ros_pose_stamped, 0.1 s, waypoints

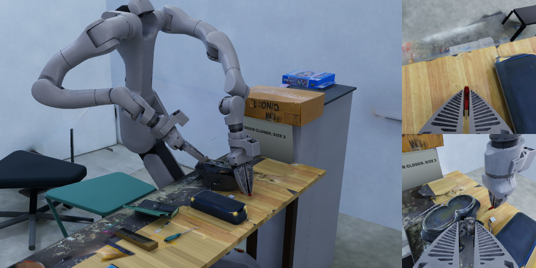R 313 -122 150, 63 39 -67, 54 -84 1, 32. L 509 -145 49, 24 -11 -97, -52 -85 -3, 9. Camera 882 -1666 849, -33 88 -34, 94 35 0
right_pose: {position: {x: 0.3129, y: -0.1217, z: 0.1498}, orientation: {x: -0.877, y: -0.256, z: -0.391, w: 0.111}}
right_gripper: {position: 0.0318}
left_pose: {position: {x: 0.5091, y: -0.1455, z: 0.0491}, orientation: {x: 0.953, y: -0.272, z: 0.130, w: 0.022}}
left_gripper: {position: 0.0086}

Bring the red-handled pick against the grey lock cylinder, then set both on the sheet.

right_pose: {position: {x: 0.3113, y: -0.1215, z: 0.1477}, orientation: {x: -0.879, y: -0.257, z: -0.386, w: 0.110}}
right_gripper: {position: 0.0000}
left_pose: {position: {x: 0.5072, y: -0.1351, z: 0.0401}, orientation: {x: 0.955, y: -0.270, z: 0.125, w: 0.015}}
left_gripper: {position: 0.0000}
